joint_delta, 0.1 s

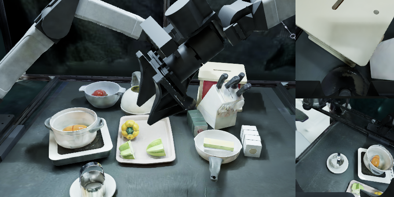R joints 11 106 83 -15 -7 -19, -89 32 174, -24 76 -60, 88 44 19, 58. L joints 23 139 114 -30 0 0, 239 -49 41, 24 -53 -81, -91 -42 0, 23. Camera -599 -5 474, 88 6 -47, 7 -100 0

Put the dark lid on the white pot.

R500500500500500500501 L496438561410496497477
